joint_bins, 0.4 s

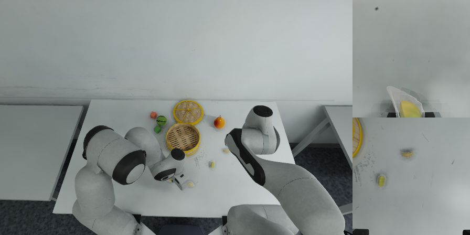R joints 1 -38 0 -159 -1 119 46, 320 -299 296, -4 -1 -100, 0 -100 1, 78. L joints -26 16 -14 -156 20 161 33, 250 58 25, -10 14 -98, -74 -67 -2, 17. Camera -115 1 1185, 56 3 -83, 2 -100 -2

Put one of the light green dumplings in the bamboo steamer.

128 128 128 128 128 128 128 255 129 128 127 128 128 128 127 32
